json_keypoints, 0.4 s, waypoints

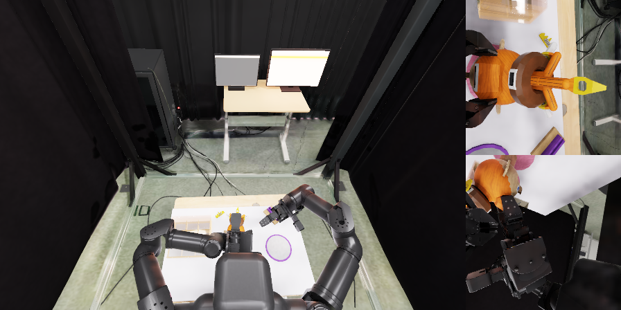R 391 -146 240, -45 87 -21, -29 8 95, 0. L 376 -12 156, 58 -6 -81, -9 -100 1, 56. Camera -42 38 1211, 68 -4 -73, -3 -100 2
{"right": {"points": [445.6, -250.0, 265.4, 394.4, -146.7, 230.4, 388.5, -145.1, 249.4]}, "left": {"points": [306.5, -4.5, 253.2, 372.6, -49.6, 156.0, 379.5, 26.5, 155.3]}}

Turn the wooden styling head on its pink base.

{"right": {"points": [445.6, -250.2, 265.3, 394.5, -146.9, 230.4, 388.6, -145.3, 249.4]}, "left": {"points": [306.3, -32.1, 253.1, 381.7, -49.6, 156.2, 370.4, 11.5, 156.3]}}
